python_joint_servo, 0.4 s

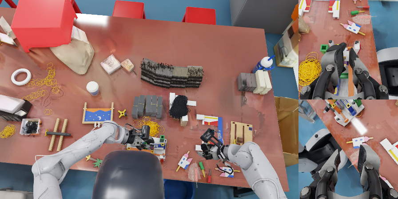R joints -9 0 0 -106 7 -35 46, 356 -297 252, 19 65 -74, 72 -60 -34, 33. L joints 38 -61 -22 -79 49 -46 -10, 387 -54 183, -5 -89 -45, -100 4 4, 5. Camera 58 -50 1396, 44 2 -90, 8 -100 1
right.servo_j([-0.150, -0.002, 0.008, -1.857, 0.124, -0.607, 0.806])
right.gripper.move(0.033)
left.servo_j([0.656, -1.062, -0.376, -1.382, 0.848, -0.796, -0.174])
left.gripper.move(0.005)

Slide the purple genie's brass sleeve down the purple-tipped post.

right.gripper.move(0.036)
left.servo_j([0.599, -1.073, -0.284, -1.354, 0.860, -0.767, -0.118])
left.gripper.move(0.000)
